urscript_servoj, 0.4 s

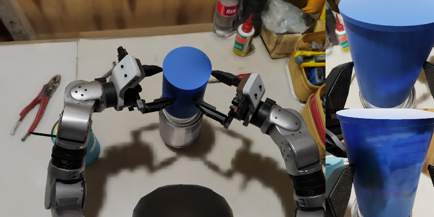R joints -38 -40 3 -6 46 30 40, 355 -59 244, 52 86 -2, 86 -52 -2, 70. L joints -59 30 -2 2 -16 52 -66, 363 20 247, 33 -90 -27, -94 -34 1, 69. Camera 7 24 864, 44 0 -90, 0 -100 -1
servoj([-0.6631, -0.6898, 0.0557, -0.0974, 0.8045, 0.5150, 0.6976]) # right
rq_move(37) # right
servoj([-1.0239, 0.5273, -0.0332, 0.0334, -0.2738, 0.9064, -1.1472]) # left
rq_move(40) # left

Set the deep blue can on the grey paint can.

servoj([-0.6845, -0.6515, 0.0861, -0.1062, 0.7932, 0.4801, 0.7143]) # right
rq_move(55) # right
servoj([-1.0232, 0.5148, -0.0335, 0.0356, -0.2936, 0.8575, -1.1868]) # left
rq_move(59) # left
